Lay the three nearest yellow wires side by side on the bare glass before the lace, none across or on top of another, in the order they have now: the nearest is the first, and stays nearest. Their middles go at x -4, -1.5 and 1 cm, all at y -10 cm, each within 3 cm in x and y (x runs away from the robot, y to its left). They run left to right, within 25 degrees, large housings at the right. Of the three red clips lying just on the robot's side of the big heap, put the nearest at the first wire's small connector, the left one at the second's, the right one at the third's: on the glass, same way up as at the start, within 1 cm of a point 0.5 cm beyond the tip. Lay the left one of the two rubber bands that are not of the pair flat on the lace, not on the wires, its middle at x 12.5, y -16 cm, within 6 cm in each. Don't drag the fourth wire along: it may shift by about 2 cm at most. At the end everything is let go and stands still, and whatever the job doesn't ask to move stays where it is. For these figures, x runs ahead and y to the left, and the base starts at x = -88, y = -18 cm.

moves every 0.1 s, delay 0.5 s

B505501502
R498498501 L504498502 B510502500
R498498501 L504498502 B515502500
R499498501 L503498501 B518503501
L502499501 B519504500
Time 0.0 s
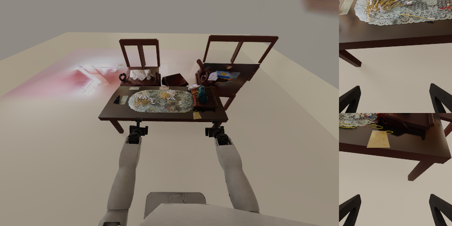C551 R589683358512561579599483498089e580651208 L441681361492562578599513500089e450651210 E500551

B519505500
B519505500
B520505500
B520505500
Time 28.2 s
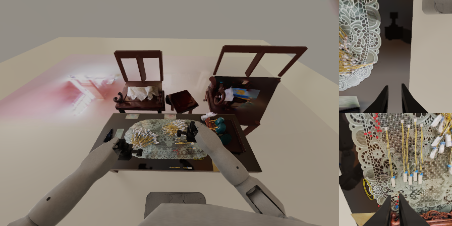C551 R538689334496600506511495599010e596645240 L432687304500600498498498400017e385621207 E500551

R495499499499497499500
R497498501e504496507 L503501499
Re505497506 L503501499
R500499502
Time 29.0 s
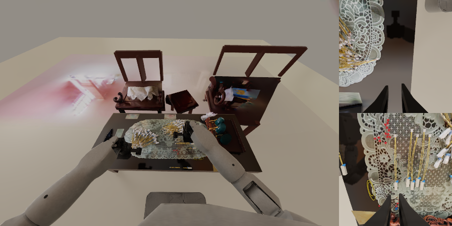C551 R533688332499600501502499600010e595644244 L431686305499600499498499400017e383619209 E500551

hold
hold
hold
R502508500
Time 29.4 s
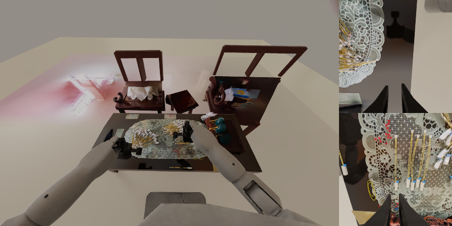C551 R534688332499600501503499600010e595644245 L431686306500600499498499400017e383619209 E500551

R505515500
R508527496
R510535494498498500500
R506528492e504501494
R506527492e504501494
R508530495
R511531498
R510535493499499500500
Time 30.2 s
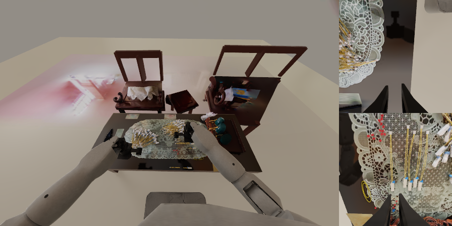C551 R537694334499600503503497600010e595644244 L431686305500600499498499400017e383619209 E500551

R506532491
R504527492
R501520494498499501500e500500499
R498516497e499500502
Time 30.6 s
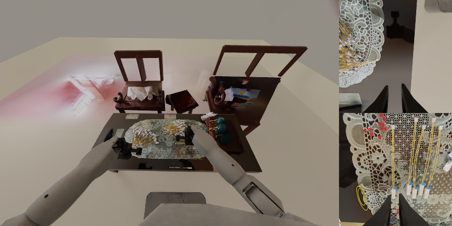C551 R540705334499600503502497600010e596645241 L431686305500600499498499400017e383619209 E500551

R499513498
R498510501
R498508501
R496507500
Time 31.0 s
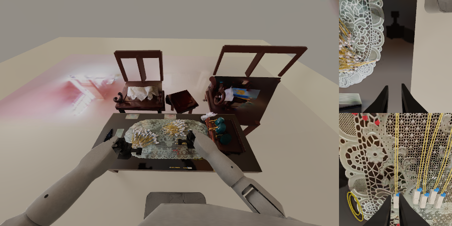C551 R544716332500600502501498600010e595646239 L431686305500600499498499400017e383619209 E500551

R496505500
R496505500
R495506501
R495504500
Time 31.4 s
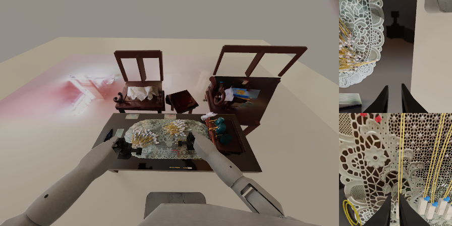C551 R545722331500600501501499600010e595646239 L431686305500600499498499400017e383619209 E500551

R496501500
R497500500
R497500500
R497500500
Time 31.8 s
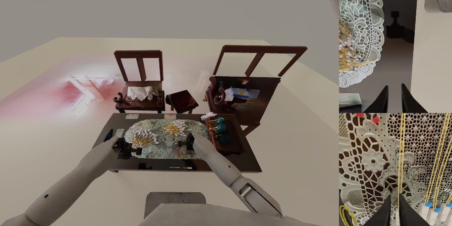C551 R544724331500600501501499600010e594646239 L431686305500600499498499400017e383619209 E500551

R498500500
hold
hold
hold
R499501501
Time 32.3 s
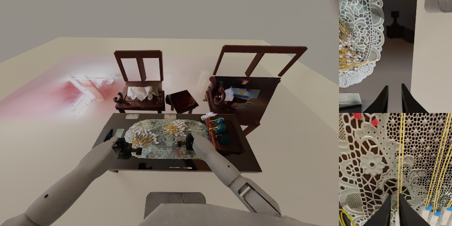C551 R544725331500600501501499600010e593647239 L431686306500600499498499400017e383618209 E500551

R497501503
R496501503
R496501503
R498503502
R499505501
R500505500
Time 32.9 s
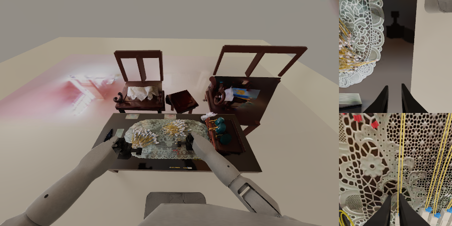C551 R543726331500600500501500600010e592647239 L431686306500600499498499400017e383618209 E500551

R499505500
R499503500
R499502500
R499501500500499500490
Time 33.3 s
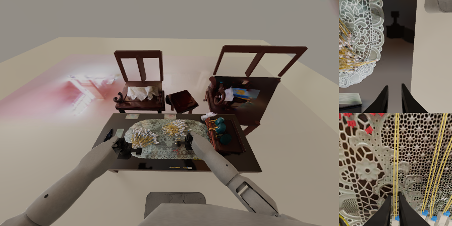C551 R542726332499600501501499600010e591647240 L431686306500600499498499400017e383618209 E500551

R499501500500499500489
hold
hold
hold
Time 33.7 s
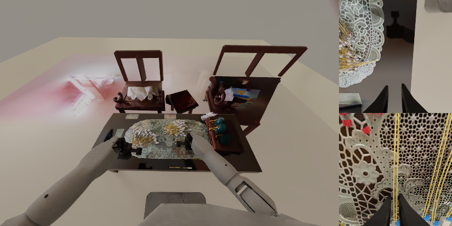C551 R542728333500600501501499600010e590647240 L431686306500600499498499400017e383618209 E500551

R502495498
R505490495
R503484489
R501480485
R502489488
R503498493
R502501496
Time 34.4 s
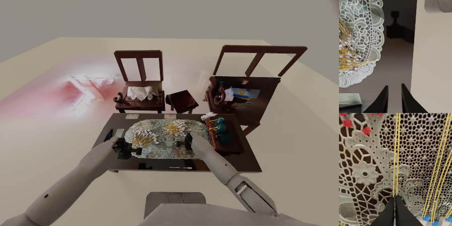C551 R542727333499600501500499600002e591647240 L431686306500600499498499400017e383618209 E500551

R501502496
R501501497
hold
hold
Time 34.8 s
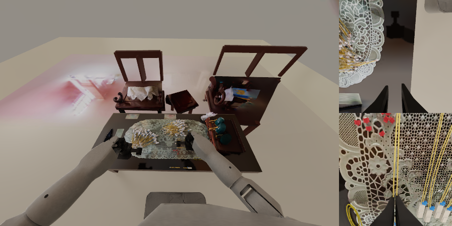C551 R541720331498600502499498600002e594646238 L431686306500600499498499400017e383618209 E500551

hold
hold
hold
R494500490
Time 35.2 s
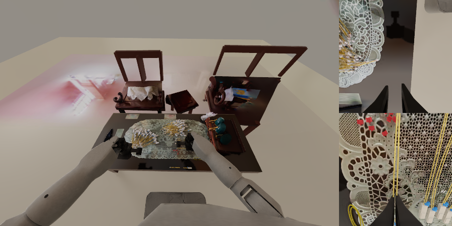C551 R541721330498600501500499600002e594647238 L431686306500600499498499400017e383618209 E500551

R489500480
R483500469
R480500464
R485500472500500500499
R486500474
R484499471
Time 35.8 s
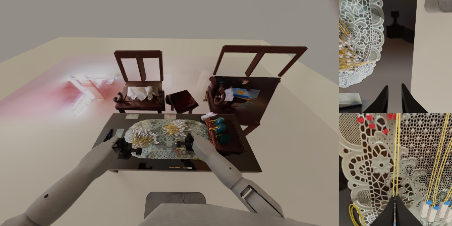C551 R542721329499600501500499600002e594647237 L431686306500600499498499400017e383618209 E500551

R485498473e491505476
R485503473e487506475
R485507475
R485506479
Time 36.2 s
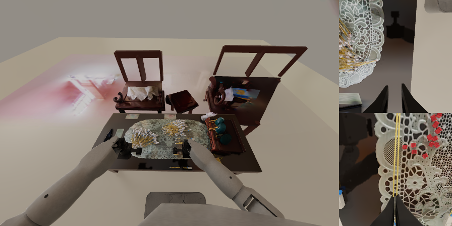C551 R534721315499600501500499600002e595648229 L431686306500600499498499400017e383618209 E500551

R489503486500501501499
R493505494e485504486
R497507499e483504487
R494508496
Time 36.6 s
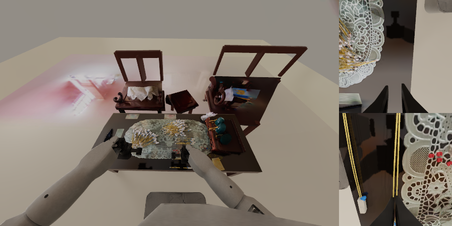C551 R531721306501600501501499600002e593650221 L431686306500600499498499400017e383618209 E500551

R493509494
R497509496
R498505499
R497504499e487502492
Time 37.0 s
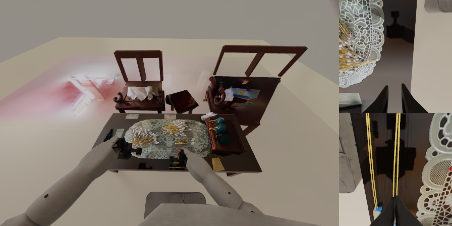C551 R528723301500600501502499600002e590651216 L431686306500600499498499400017e383618209 E500551

R497506499e485502491
R495505497
R494502496
R497500499
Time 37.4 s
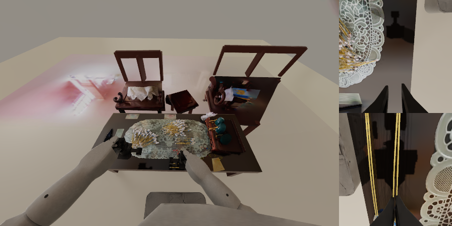C551 R527726300500600501502499600002e587652213 L431686306500600499498499400017e383618209 E500551

R498499500
R498500500
R498500501
R498500500
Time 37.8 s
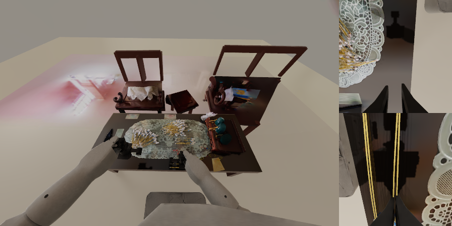C551 R527728300500600501502499600002e584652211 L431686306500600499498499400017e383618209 E500551

hold
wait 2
R500500500500500500517
R500500500500500500517
R500500500500500500512
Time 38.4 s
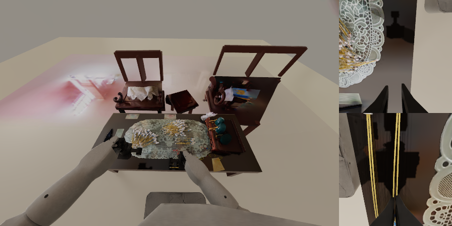C551 R527728299500600501501499600002e584652211 L431686306500600499498499400017e383618209 E500551

hold
hold
hold
R501496501
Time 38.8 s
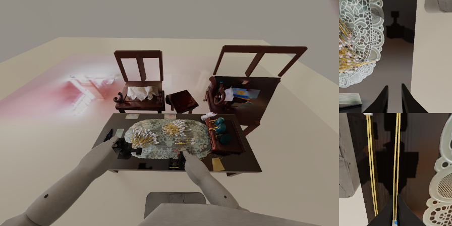C551 R526728299500600501501499600010e584652211 L431686306500600499498499400017e383618209 E500551

R501493502
R502484505
R502476508
R500480522501500499494e494500513
R499488536502501499494e486501524
R497492536
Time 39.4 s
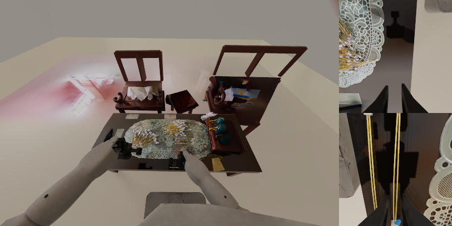C551 R526728299500600501501499600017e584652211 L431686306500600499498499400017e383618209 E500551

R493493535
R493496536500501500500
R494498536
R493494540
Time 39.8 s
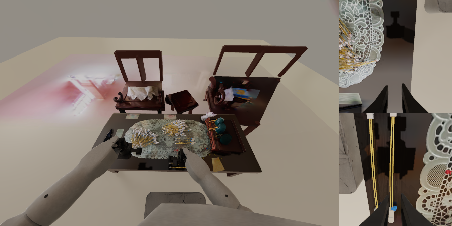C551 R526722301499600500501500600015e584652213 L431686306500600499498499400017e383618209 E500551

R494494541501502500500
R494495539
R494496536
R494497531
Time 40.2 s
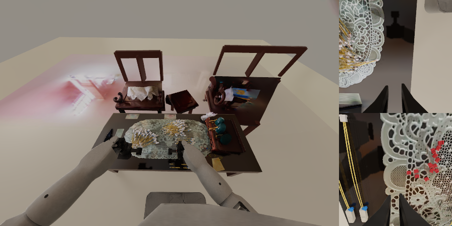C551 R525721316500600501502499600011e578652224 L431686306500600499498499400017e383618209 E500551

R495497527
R496498522
R497498514
R498502509
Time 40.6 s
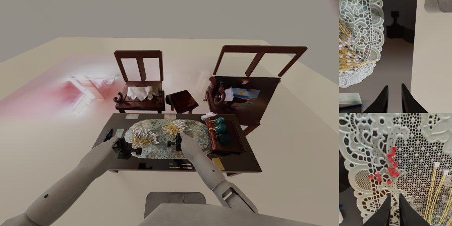C551 R523720330500600501504499600011e572650236 L431686306500600499498499400017e383618209 E500551

R498505507
R498507506
R498505507
R497503507e500497509
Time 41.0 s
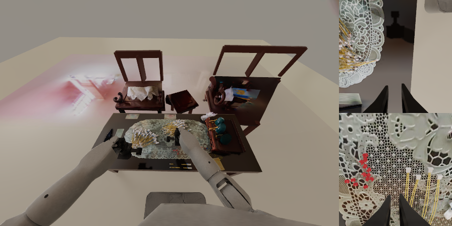C551 R521720339500600501504499600011e568648244 L431686306500600499498499400017e383618209 E500551

R498501506e503497508
R500502506
R501504505
R502503502
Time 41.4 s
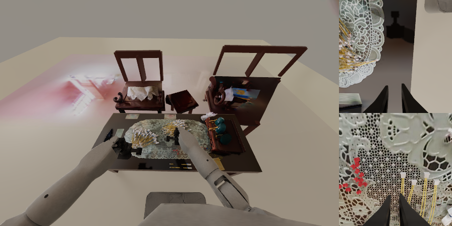C551 R520723341500600501504499600011e566647246 L431686306500600499498499400017e383618209 E500551

R501500502
R501499503
R501498503
R501498503
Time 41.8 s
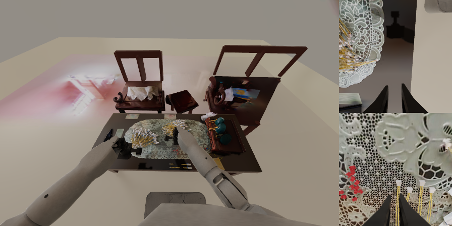C551 R518724342499600501504499600011e565646248 L431686306500600499498499400017e383618209 E500551

R501498502
R501498502
hold
hold
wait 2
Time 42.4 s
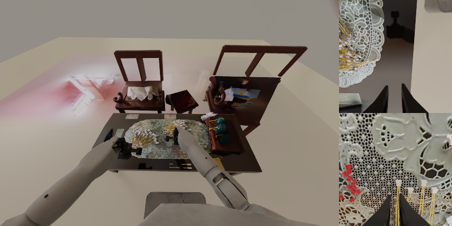C551 R519725342500600501504499600011e565646248 L431686306500600499498499400017e383618209 E500551

hold
R499504500
R498507501
R498508501
R497507500
R498504501
R499502501
R499501501500501500489
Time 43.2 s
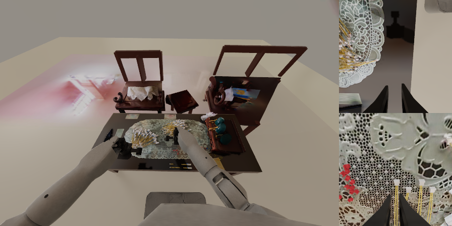C551 R519725343500600501504499600011e565646249 L431686306500600499498499400017e383618209 E500551

R499500501500500500489
Re504499502
hold
hold
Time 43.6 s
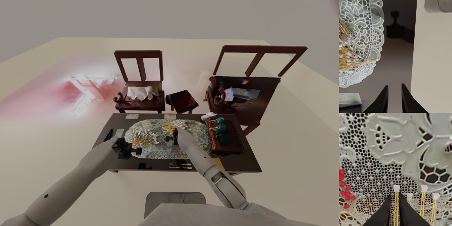C551 R519728343500600501505499600011e564646249 L431686306500600499498499400017e383618209 E500551

R504496497
R505491494
R504484490
R501482485
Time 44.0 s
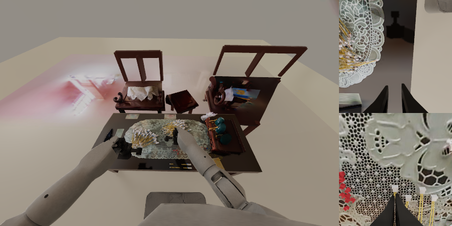C551 R518728343499600501504499600002e564645250 L431686306500600499498499400017e383618209 E500551

R499490488
R499499493
R500502497
R500502497
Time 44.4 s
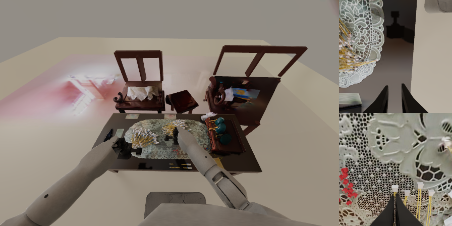C551 R519724343499600501505499600002e566646249 L431686306500600499498499400017e383618209 E500551

R500501498
R501501498
hold
hold
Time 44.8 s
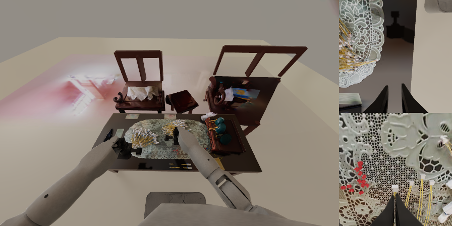C551 R518720341499600502505498600002e568647247 L431686306500600499498499400017e383618209 E500551

hold
hold
hold
R495500489
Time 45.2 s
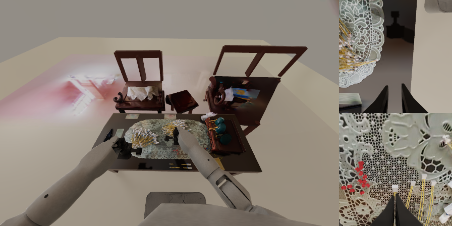C551 R518720340499600502505498600002e569647247 L431686306500600499498499400017e383618209 E500551

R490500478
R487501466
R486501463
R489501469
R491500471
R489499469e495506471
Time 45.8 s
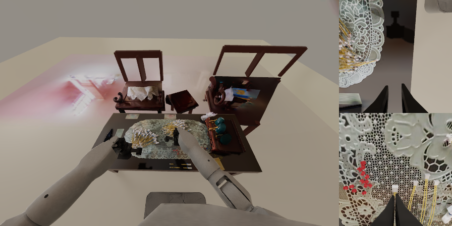C551 R518720338500600502505498600002e569647245 L431686306500600499498499400017e383618209 E500551

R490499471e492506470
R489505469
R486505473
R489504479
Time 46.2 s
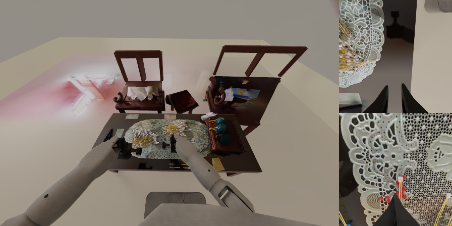C551 R512721324500600501505499600000e570650235 L431686306500600499498499400017e383618209 E500551

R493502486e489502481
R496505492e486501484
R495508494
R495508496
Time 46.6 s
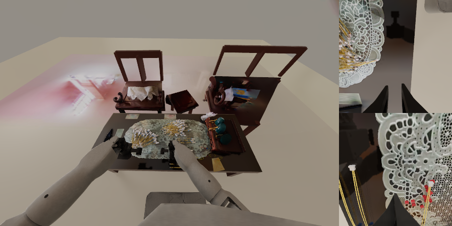C551 R510722313501600501505499600000e569652226 L431686306500600499498499400017e383618209 E500551

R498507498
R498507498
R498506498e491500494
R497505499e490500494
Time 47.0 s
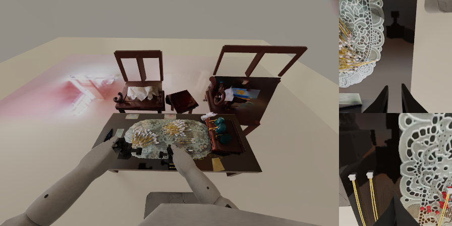C551 R508723308501600501506499600000e566653220 L431686306500600499498499400017e383618209 E500551

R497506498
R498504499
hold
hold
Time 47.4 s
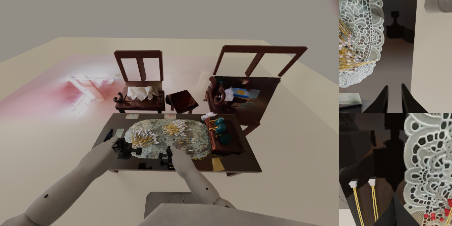C551 R507726307500600501505499600000e565653218 L431686306500600499498499400017e383618209 E500551

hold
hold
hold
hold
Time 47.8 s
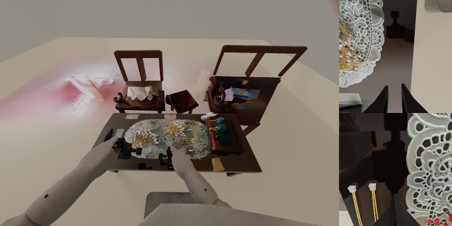C551 R507728306500600501505499600000e563653217 L431686306500600499498499400017e383618209 E500551

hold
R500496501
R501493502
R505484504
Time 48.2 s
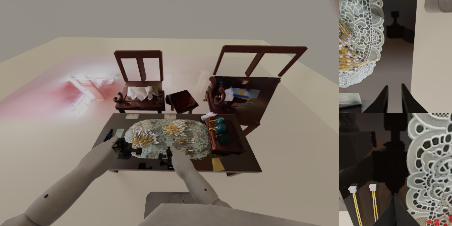C551 R507728306500600501505499600000e563653217 L431686306500600499498499400017e383618209 E500551

R508476506
R519480514501500500514
R530490521501500500511
R530494522501500499509
R531495522501499499500
R530496521
R530497520
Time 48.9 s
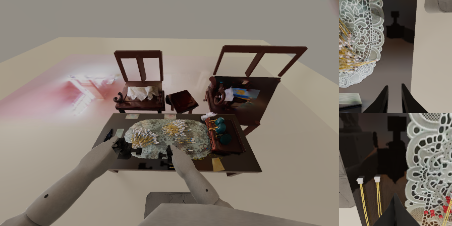C551 R506723306499600500504500600000e563653217 L431686306500600499498499400017e383618209 E500551

R529498521500499499500
R527499519
R522499516
R517498513
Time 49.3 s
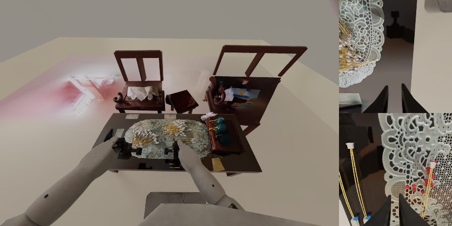C551 R518720315499600502503498600010e570652221 L431686306500600499498499400017e383618209 E500551

R510499507
R506503505
R504507505
R504508505e505498507
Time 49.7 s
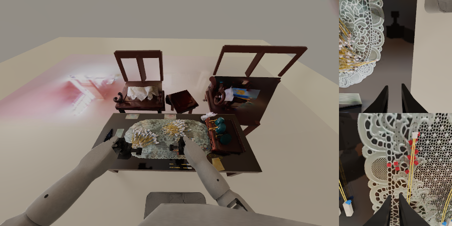C551 R528719321499600502502498600010e574652225 L431686306500600499498499400017e383618209 E500551

R503506505e506498507
R505504507
R504502505
R502503503
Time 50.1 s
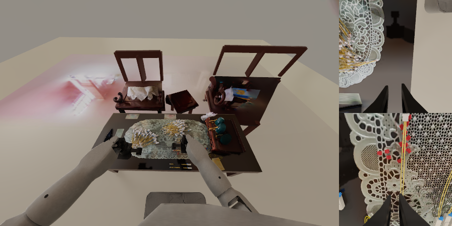C551 R532720324500600501502499600010e576651228 L431686306500600499498499400017e383618209 E500551

R500505503
R500503503
hold
R500498502
